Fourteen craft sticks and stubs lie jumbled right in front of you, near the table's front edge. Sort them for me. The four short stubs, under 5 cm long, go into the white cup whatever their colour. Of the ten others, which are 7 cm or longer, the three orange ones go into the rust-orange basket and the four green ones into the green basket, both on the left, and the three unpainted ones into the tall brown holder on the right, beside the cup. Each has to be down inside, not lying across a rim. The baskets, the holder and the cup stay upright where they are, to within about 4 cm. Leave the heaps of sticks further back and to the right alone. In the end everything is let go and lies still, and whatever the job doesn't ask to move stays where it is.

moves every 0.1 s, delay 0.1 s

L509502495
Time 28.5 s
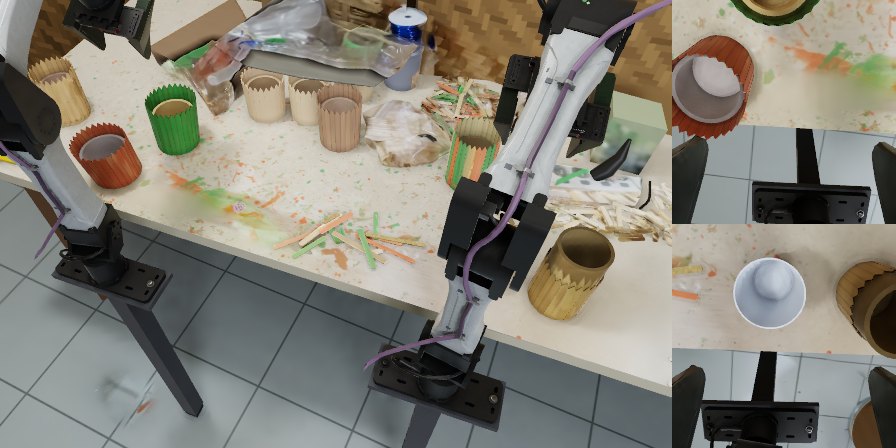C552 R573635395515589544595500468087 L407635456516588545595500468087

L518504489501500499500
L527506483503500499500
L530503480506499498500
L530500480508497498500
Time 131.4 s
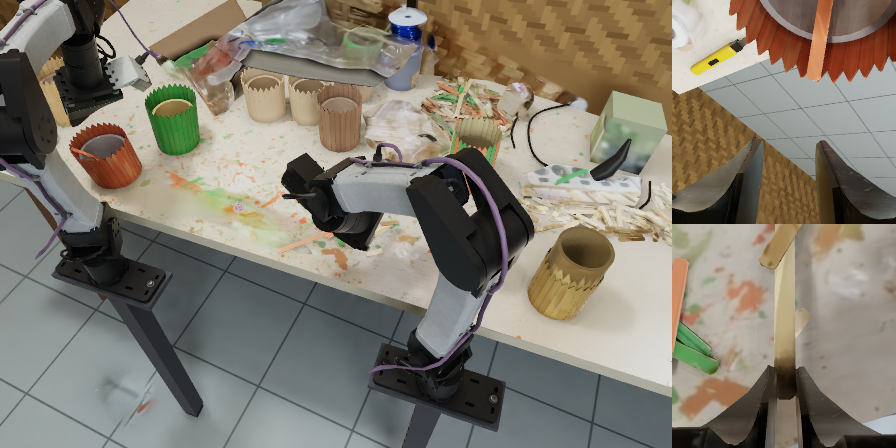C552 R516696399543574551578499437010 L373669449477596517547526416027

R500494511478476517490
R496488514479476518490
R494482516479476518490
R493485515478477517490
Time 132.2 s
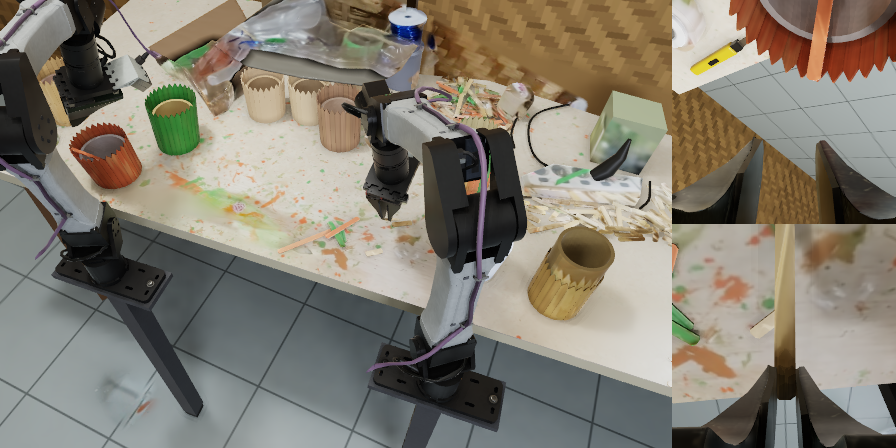C552 R523690407514597519591495458010 L373669449477596517547526416027

R492484496484484512490
R490481487489487510490
R489479486493491509490
R490487491496493508490
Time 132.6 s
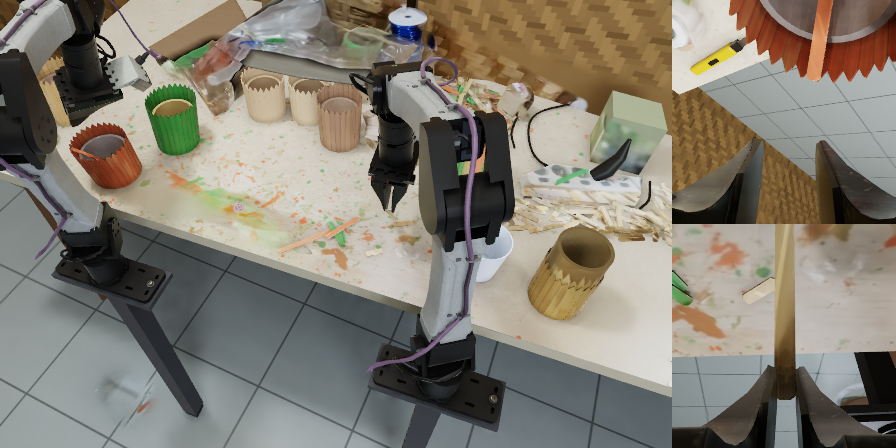C552 R524685406508599506594494467010 L373669449477596517547526416027

R490490497498494508490
R491492504501494508490
R490492507503494508490
R490493508503495508490
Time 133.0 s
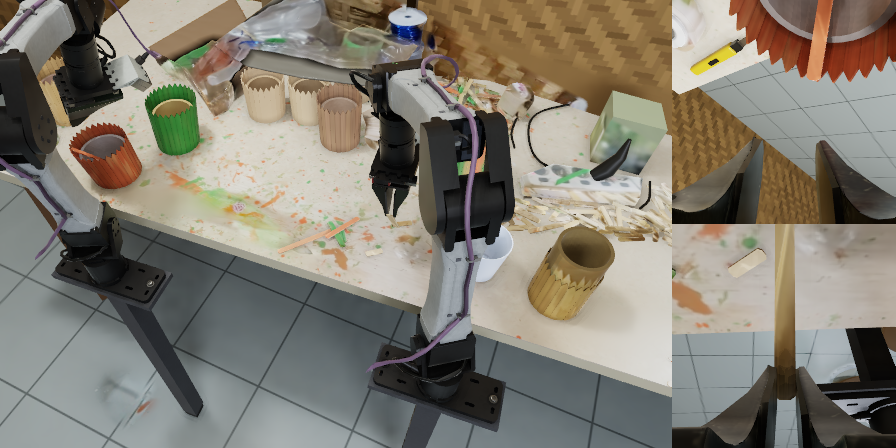C552 R524684402508600500594492468010 L373669449477596517547526416027

R490493509503495508490
R492494508503496507490
R494496505502497505490
R496499503501498503490
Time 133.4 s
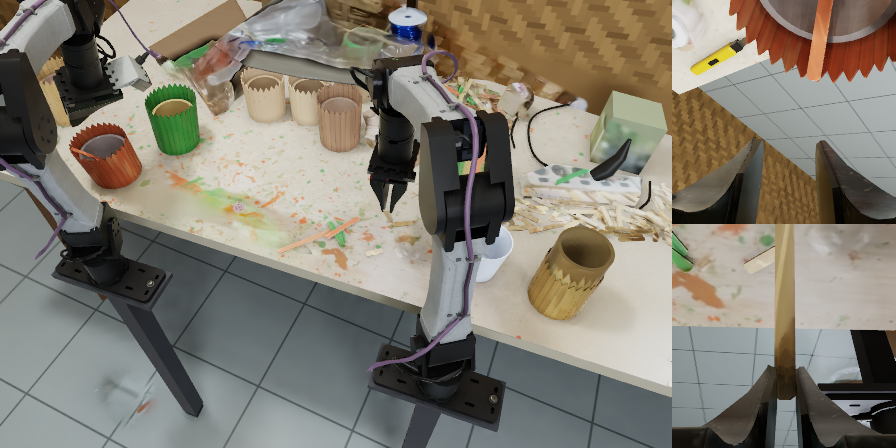C552 R522682404504600502596497471010 L373669449477596517547526416027

R498499503
R499500503
R500500503
R501500503
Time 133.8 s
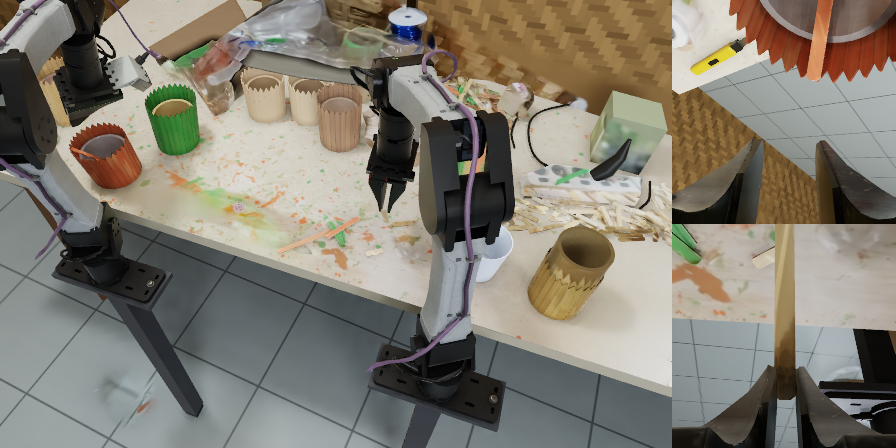C552 R521682404501600502596499473010 L373669449477596517547526416028

R501500503
R501500503
R501500503
R501501502
R501501502
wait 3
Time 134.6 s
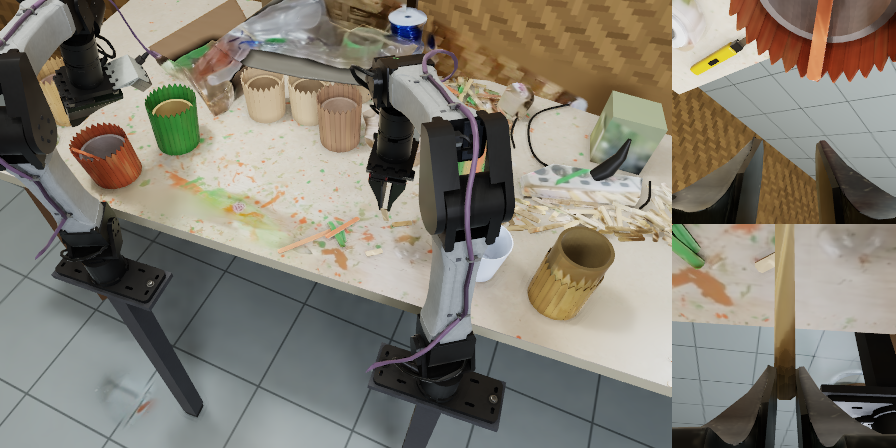C552 R521682404501600503596500473010 L373669449477596517547526416028

hold
R507497497 L511501497501500498500
R515494496501501499490 L521501494502500496500
R523490493 L532503490502500494500
R527486490501501498490 L538504487502501492500
R529485487500500497490 L540506484502500491500
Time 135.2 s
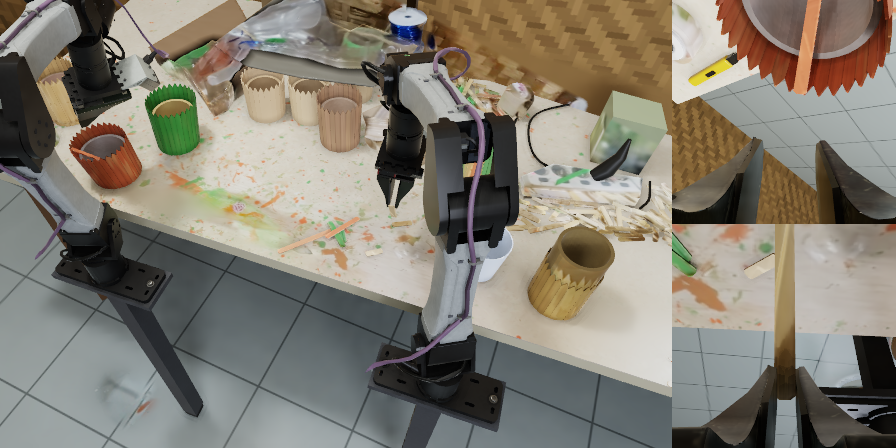C552 R525680405501600506595501470010 L380669449480596520547527416028

R531485484498499496490 L540507482501499490500
R532485482497499495490 L540508481501498490500
R533483482497499494490 L540507482501498490500
R533481483498499494490 L540508482501497490500
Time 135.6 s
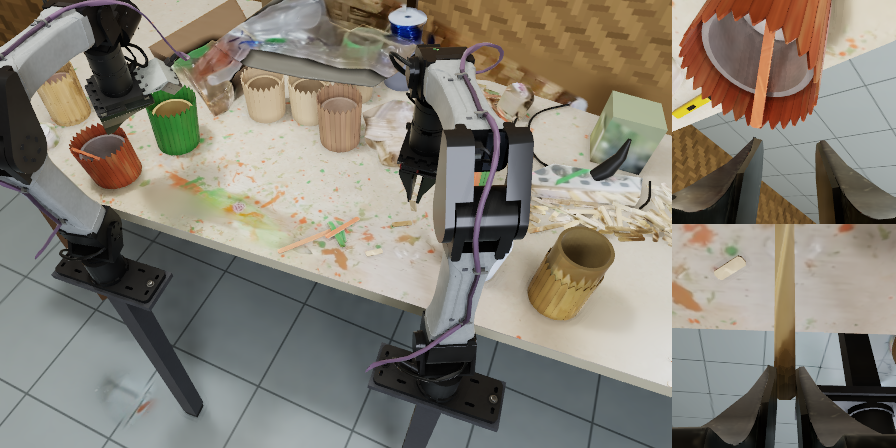C552 R534675404502600508594501467010 L393671445489597523547525415028

R533481483498499494490 L540508484501497489500
R533481482498499493490 L539508484501497489500
R533482481497499493490 L540508486502497488500
R533482481497499493490 L541507487503497488500
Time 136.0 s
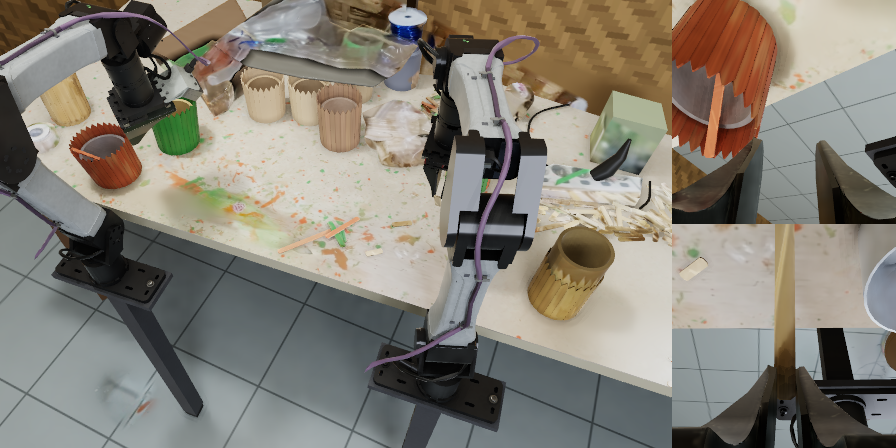C552 R544670402505599510593499464010 L405673440498597523548521415028

R533482481498499494490 L541507488504497487500
R532482480498499494490 L541507489504497487500
R531482480497499494490 L541508490504497487500
R531482480497499494490 L543507491504497486500
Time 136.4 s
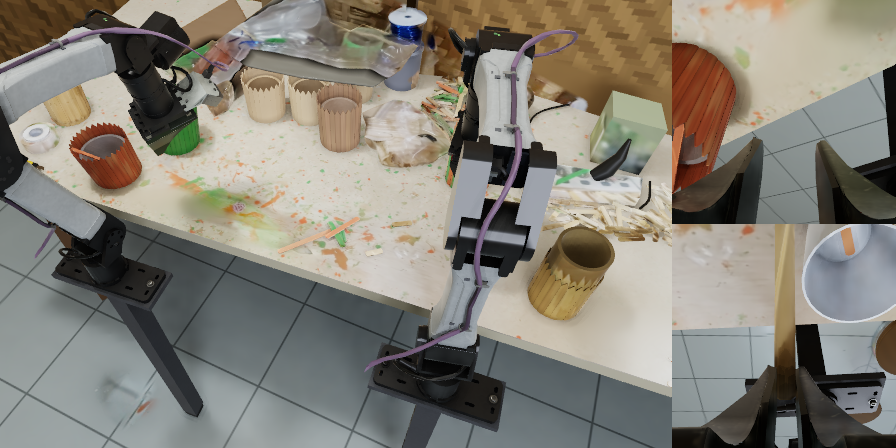C552 R554665399509599512592496461010 L417675435508597525550518415028

R531483480497499494490 L543507491504497486500
R531483478497499494490 L543507491505497486500
R530483478497499494490 L544506491505497485500
R530483478497499494490 L544506492505496485500
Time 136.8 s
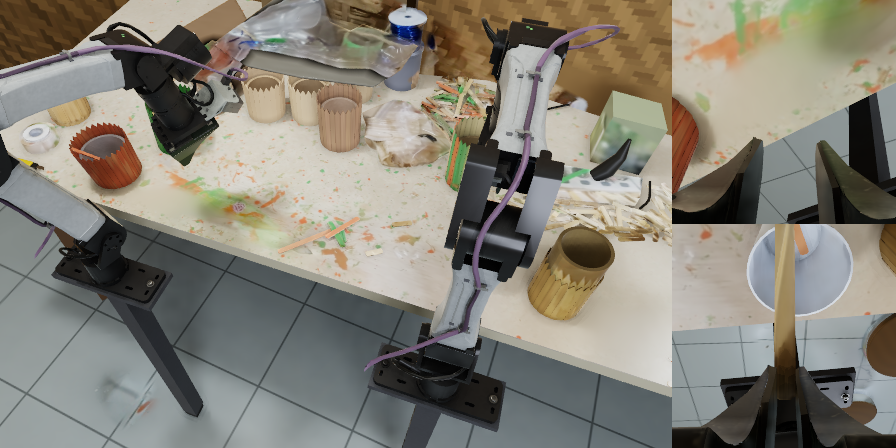C552 R564660396513598513591494459010 L429678431518595527551515415028

R529484478497499494490 L544505493505496485500
R529485477497499494490 L545506494505496485500
R528485476497499494490 L545506495506496485500
R528486475497498495490 L545506495506496485500
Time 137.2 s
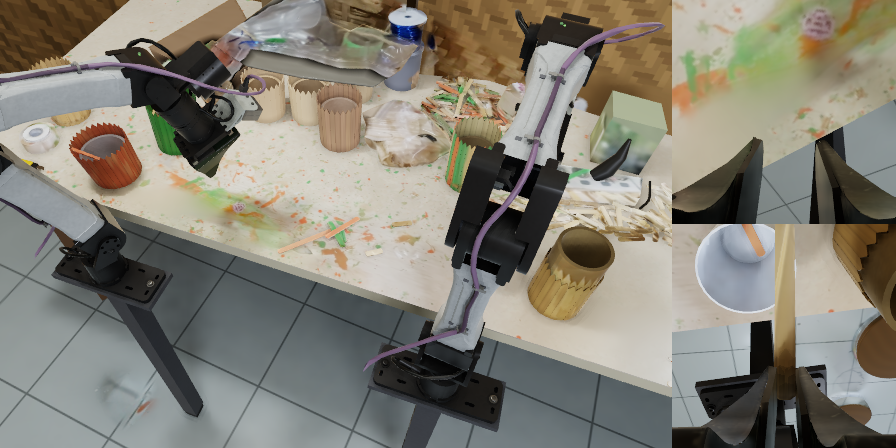C552 R574655392517597514589491456010 L442681426529591529553510416028

R527486475497498495490 L544507496506495486500
R526488474497498495490 L544508498506495486500
R524489473497498495490 L545509498506494487500
R523491471498498495490 L545509498507494486500
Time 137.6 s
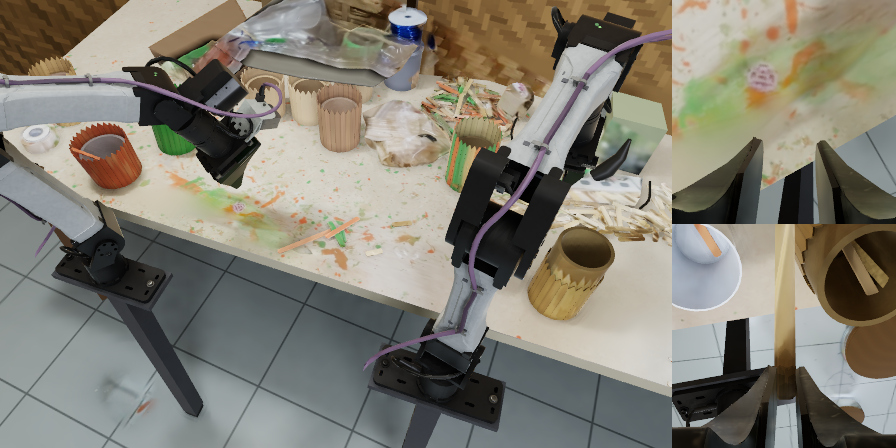C552 R584652386521597514588487454010 L454684422539586531554506416028

R522492470498498496490 L546508498507494486500
R519495470498498496490 L546508499507494485500
R515499471498498497490 L546507499507494485500
R509505472498497498490 L546507499507494485500
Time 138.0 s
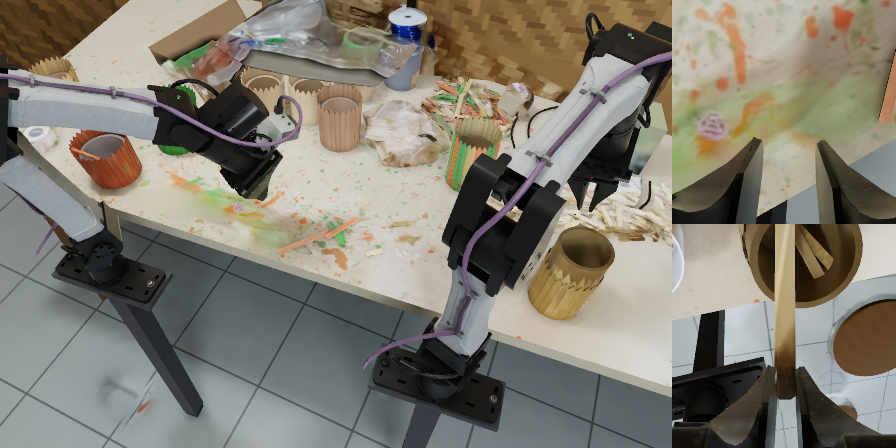C552 R592649376526596514586483451010 L466688418547581535556504417028

R506509474498497499490 L546507498507495485500
R504509485499496499490 L547508498507495485500
R503506496500496499490 L546508498507495485500
R501505502501496499490 L546508497507494485500
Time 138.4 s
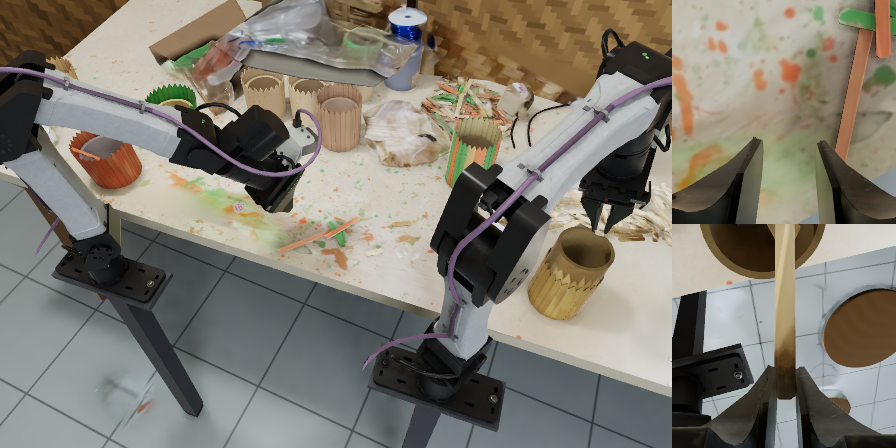C552 R594650368528595511585481451010 L478693415554575538557501418028

R501505503501497500490 L544508498507494485500
R500505503 L533503501506495487500
R500505503 L530502502505495488500
R500504502 L527501502505495488500
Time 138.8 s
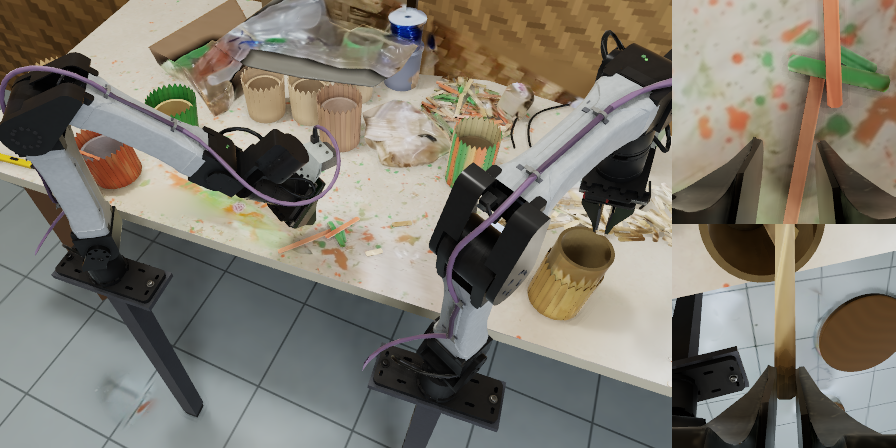C552 R594650368528595512586481453010 L488697413559569542558499419028

R500502501 L526505500505496490500
L522503500504496491500
L520501501504496492500
L518499502504497492500
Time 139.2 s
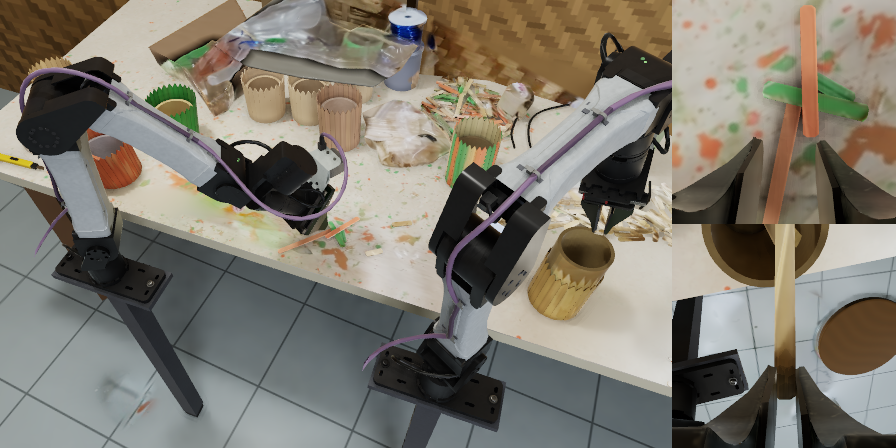C552 R594651368528595513587481454010 L493700412561566544560498420028

L517500501503497493500
L516499502503497493500
L516499501503497493500
L517499501503498493500
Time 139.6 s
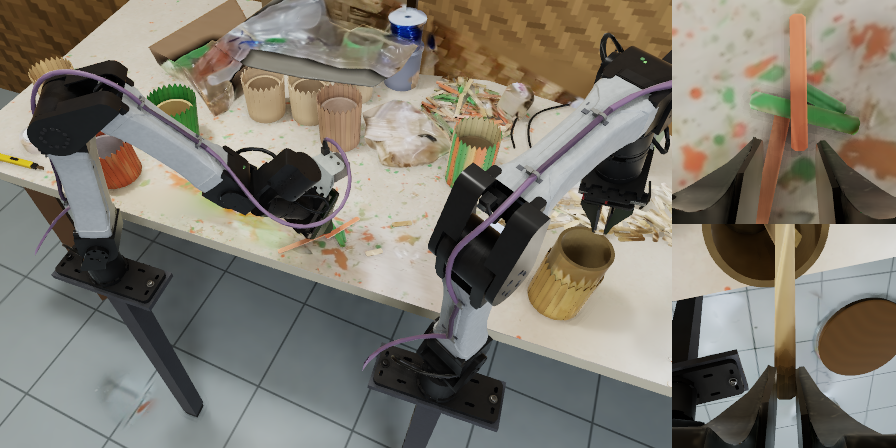C552 R594651368528595513587481454010 L495702411562564545560497420028

L516498501503498494500
L514496502503498494500
L513493502503498494500
L512491502503498494500
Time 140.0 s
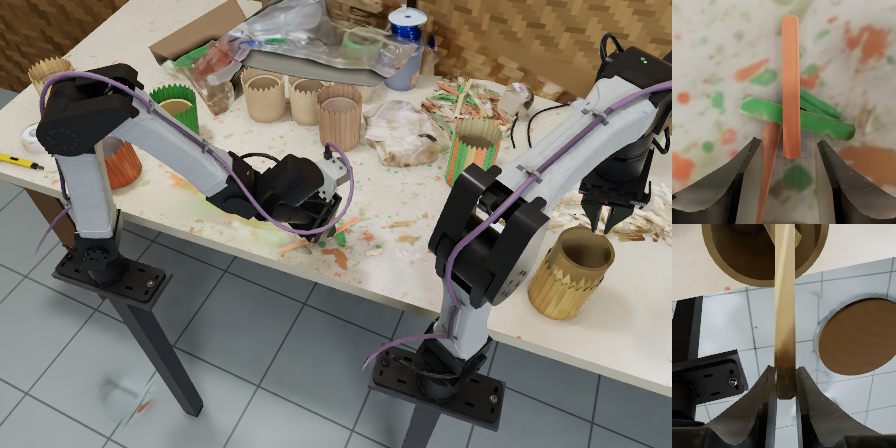C552 R594651368528595513587481454010 L497704411563564545560497420028

L511492503503498495500
L511492503503498495500
L511492503503498495500
L510493502502498495500
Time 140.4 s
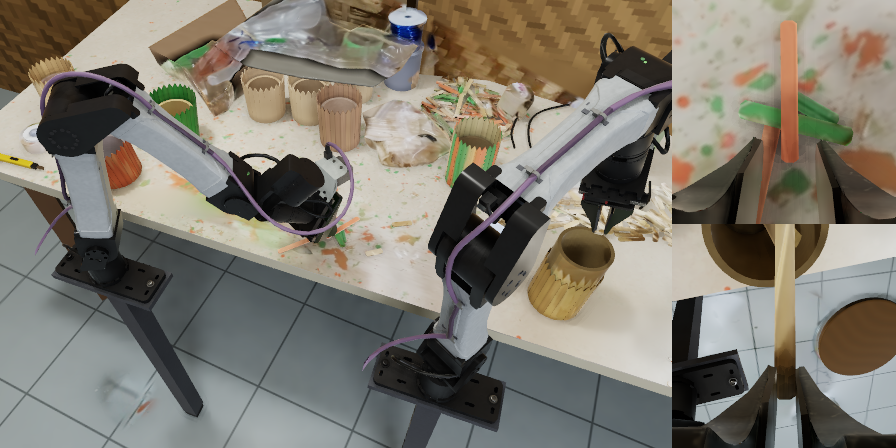C552 R594651368528595513587481454010 L497704411563562546561497421028

L508494502501498496500
L505495501
L503498501
L500500500
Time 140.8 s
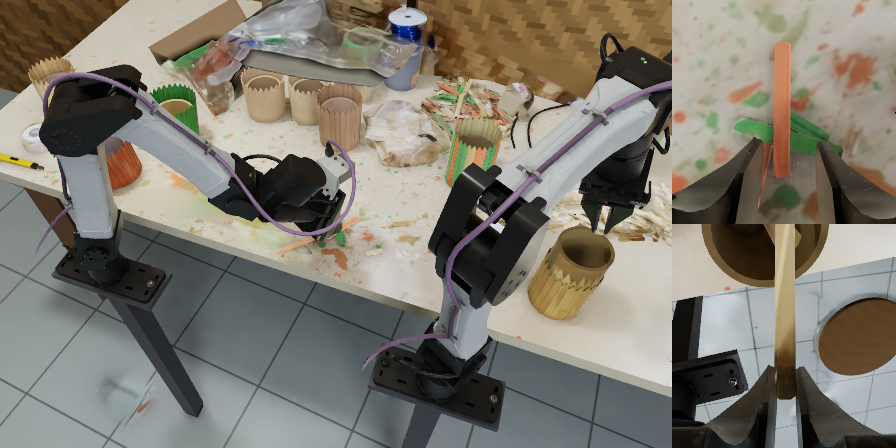C552 R594651368528595513587481454010 L500702411565559548562496422028

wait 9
R502510504497500504490 L497511499500501504500
R504520507494499507490 L495520499500501506500
R507532510490499511490 L493527499500501508500
R509541512488498514490 L492527498499501508500
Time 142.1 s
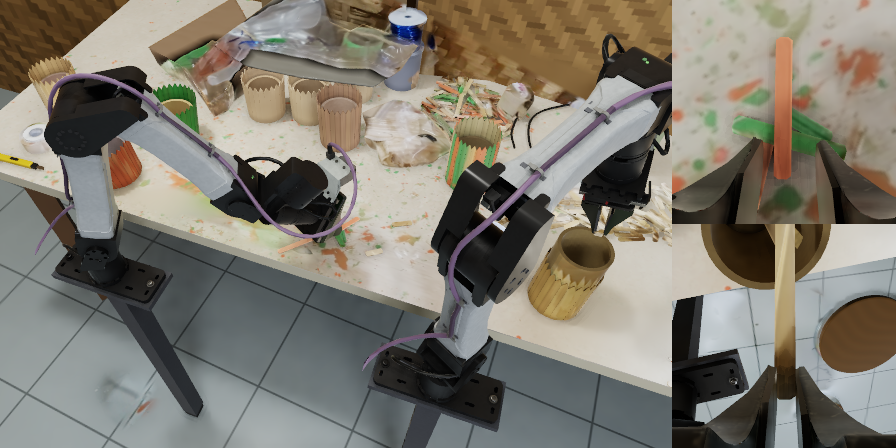C552 R595653369525596511587482454010 L499705411563561548562498422028

R509544511487499515490 L494519499500501506500
R507544510487499515490 L496512499500501504500
R505542508488499514490 L496510499500501504490
R504541507488499514490 L495510499500501504490
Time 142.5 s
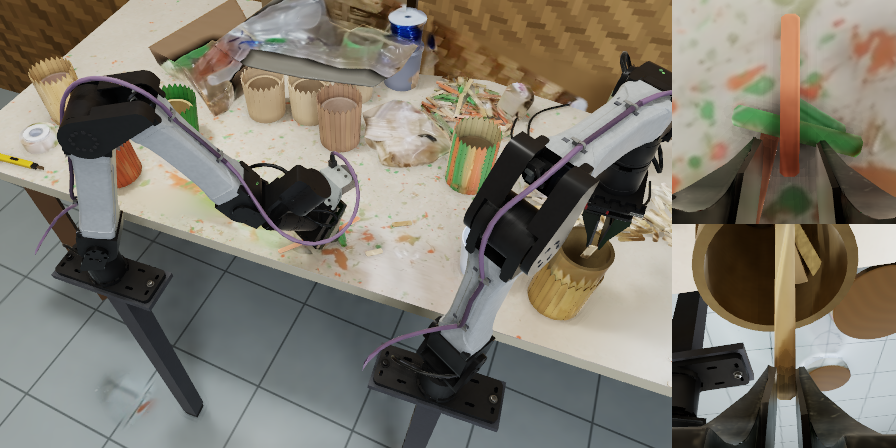C552 R598666371510600499589491456010 L498709411561563548563500422026

R502537506489499512490 L495510498499501504476
R501534505490499511490 L495510497499501504482
R500528504492499509490 L494510497499502504493
R498525503493499509490 L494510497499502504493
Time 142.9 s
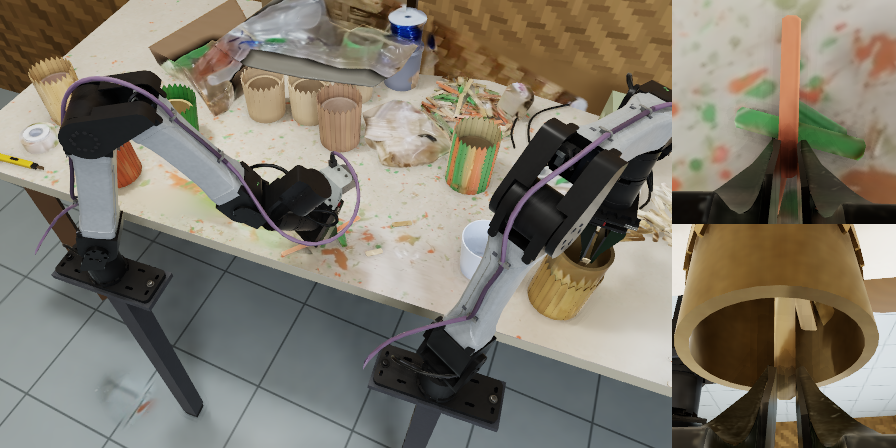C552 R599677372497599489590497457010 L499709412561563549563500422008

R498518502494499506490 L498495497499502500493
R497512502495499505490 L502480498500501496493
R497508502497499503490 L502480498500501496493
R497507501497499503514 L498466499499501496492
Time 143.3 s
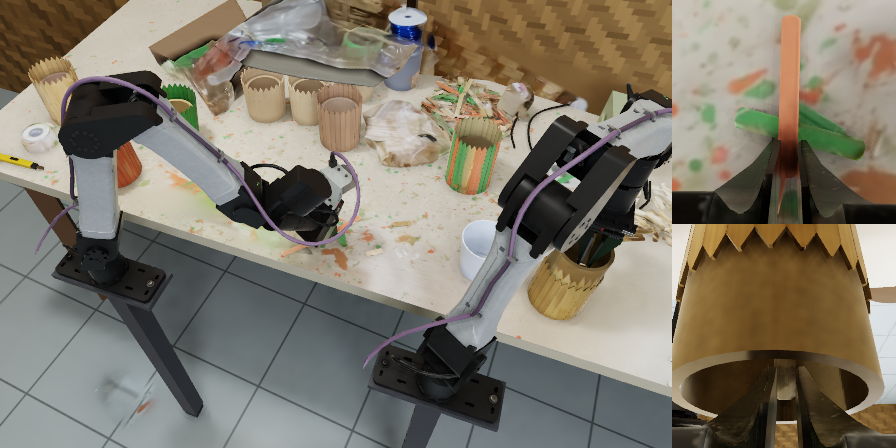C552 R600681373494599486590499457010 L499709412561563549563500422008

R497507501497499503509 L495452501499499496492
R496507501497499504507 L494446502499499496492
R496501501498499502500 L488445506499497497492
R497493501500499499500 L478452509498495501492
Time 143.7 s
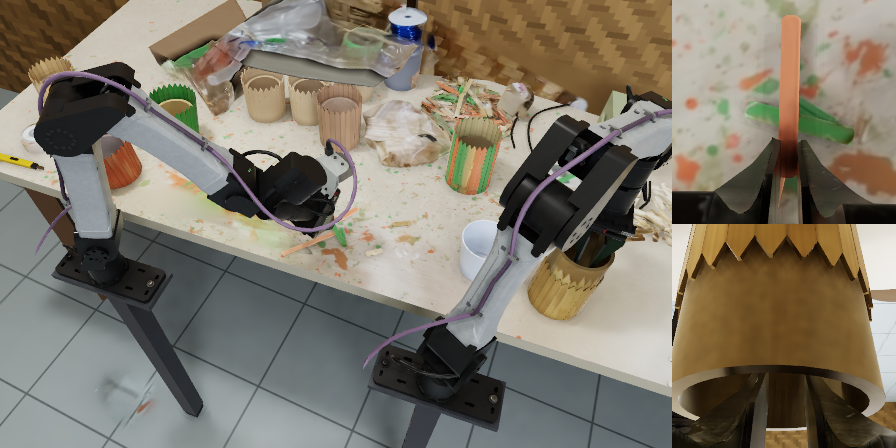C552 R600682373492598484590500457019 L497700411562562548563499422008

R497486500502499497500 L469456511497494504492
R498486499502500497500 L474465511498495503492
R497472498506500492500 L466465514497493504492
R496457498510500487500 L456464515496492506492
